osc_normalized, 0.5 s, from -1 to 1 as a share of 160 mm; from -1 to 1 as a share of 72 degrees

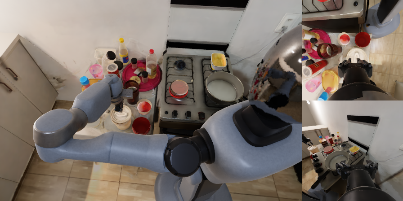R 303 -458 383, 75 31 -59, 39 -92 1, 102. L 438 329 173, 14 -7 -99, -91 37 -16, 27. Camera -106 342 1113, 49 -18 -85, -33 -94 0

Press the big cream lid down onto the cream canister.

[0.000, 0.000, 0.000, 0.000, 0.000, 0.000, -1.00, 0.036, -0.005, -0.075, 0.003, 0.001, 0.005, 0.46]
